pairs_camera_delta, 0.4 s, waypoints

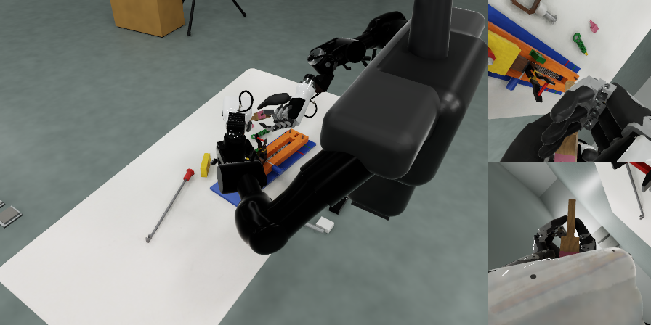R 45 -132 1089, -98 15 -10, 15 99 -1, 37, tips -36 117 222, -30 170 204, -40 120 158, -60 125 150, -80 130 142. L 16 -125 1127, 40 15 91, -10 -97 20, 9, tips 36 132 219, 33 158 206, 41 123 159, 61 128 151, 82 134 144. Camera 841, 0 -76 -65

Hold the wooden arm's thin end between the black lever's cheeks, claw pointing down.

R: position x=+1 y=+0 z=+0 rotation rx=+0.1 ry=-0.1 rz=-0.1 grip=-37 thumb thumb_x=+0 thumb_y=+8 thumb_z=-3 index index_x=-1 index_y=-8 index_z=+0 | L: position x=+0 y=+0 z=+0 rotation rx=+0.0 ry=+0.0 rz=+0.0 grip=-9 thumb thumb_x=+0 thumb_y=+0 thumb_z=+0 index index_x=+0 index_y=+0 index_z=+0
